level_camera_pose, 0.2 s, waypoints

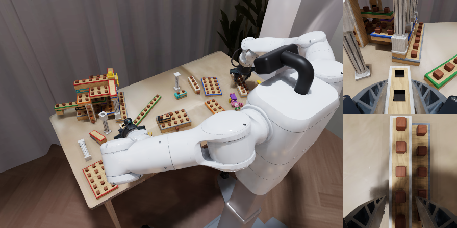R 401 923 1176, -2 97 24, 99 0 11, 40. L -222 914 802, -41 49 77, 88 0 47, 31. Camera 957, 0 71 70, 100 0 0
R600731544498597524599500511040 L445729450459549577588500547031

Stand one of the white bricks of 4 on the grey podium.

R600727543497597525599500511040 L445729450459549577588500547000
